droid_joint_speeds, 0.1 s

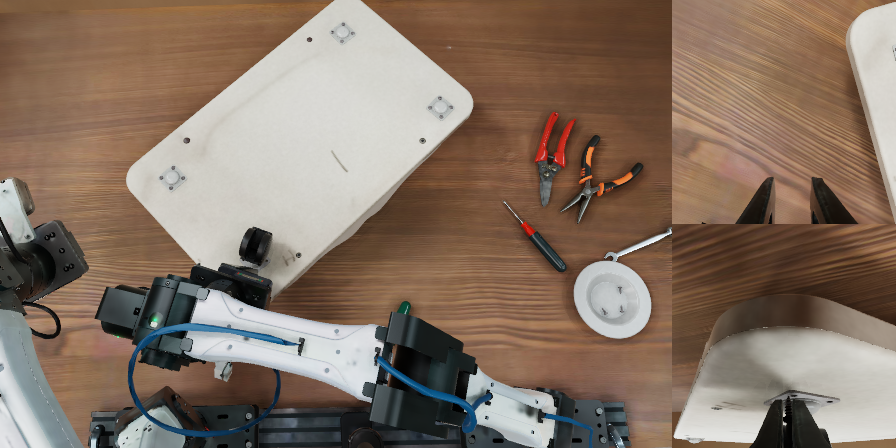R joints 76 134 122 -83 34 -84, 205 148 139, 52 -22 -82, 35 94 -3, 5. L joints 33 65 69 -72 8 5, 212 360 245, 40 8 -91, 44 -89 11, 17. Camera 33 26 909, 30 0 -95, -2 -100 -1

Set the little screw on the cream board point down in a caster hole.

[0.00, 0.01, 0.00, 0.01, -0.01, 0.00, 1.00, 0.00, 0.00, 0.00, 0.00, 0.00, 0.00, 0.83]
